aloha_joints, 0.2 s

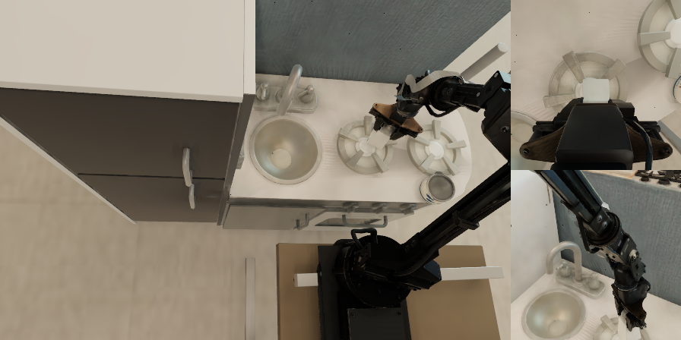R joints -16 22 33 -11 33 26, 277 -104 97, 3 -13 -99, -55 -83 10, 29. Camera -8 251 700, 30 -13 -95, -1 -99 13
[-0.281, 0.382, 0.568, -0.193, 0.568, 0.447, 0.51]

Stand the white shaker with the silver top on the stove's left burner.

[-0.248, 0.397, 0.606, -0.224, 0.522, 0.512, 0.31]
